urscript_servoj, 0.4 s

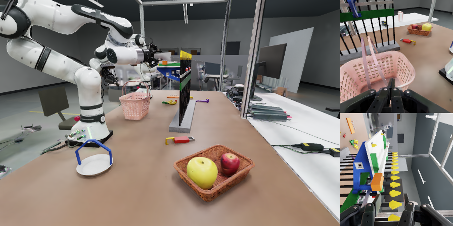R joints 44 -59 -14 -169 124 153 131, 336 -244 480, 50 87 1, 0 -1 100, 47. L joints -100 19 -17 -115 72 107 -129, -44 -97 267, 78 -37 -50, -43 -90 0, 0. Camera 556 -1301 454, -14 94 -32, 99 14 0
servoj([0.7705, -1.0364, -0.2470, -2.9506, 2.1639, 2.6619, 2.2862]) # right
rq_move(117) # right
servoj([-1.7434, 0.3264, -0.3030, -2.0024, 1.2627, 1.8607, -2.2486]) # left
rq_move(255) # left

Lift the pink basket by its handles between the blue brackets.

servoj([0.7677, -0.8390, -0.2073, -2.9438, 2.3766, 2.5074, 2.0738]) # right
rq_move(103) # right
